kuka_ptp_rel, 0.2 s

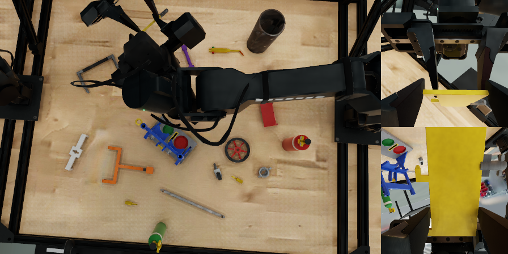R joints 42 103 87 -63 64 -76, -123 -89 243, 61 66 -43, -53 75 39, 45. L joints 7 121 104 -17 63 8, -98 -86 258, -84 -47 -26, -53 75 38, 56. Camera 148 21 756, -12 -1 -99, -7 100 0

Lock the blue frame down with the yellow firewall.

R: PTP_REL {A1 -0.03, A2 0.00, A3 -0.01, A4 -0.01, A5 -0.07, A6 0.00}
R: GRIP(0.0)
L: PTP_REL {A1 0.03, A2 -0.01, A3 -0.14, A4 0.24, A5 0.07, A6 -0.06}
L: GRIP(14.6)
